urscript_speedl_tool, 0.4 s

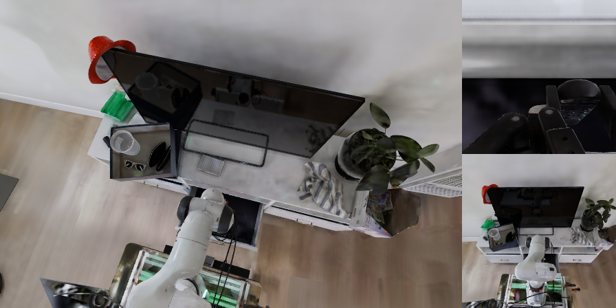R -96 1645 20, -12 89 -44, -97 0 25, 33. Camera 1329, 0 95 31, 100 0 0

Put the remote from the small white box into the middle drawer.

speedl(in_tool([-0.001, 0.000, 0.001, 0.00, 0.00, 0.00]), a=5)
rq_move(254)
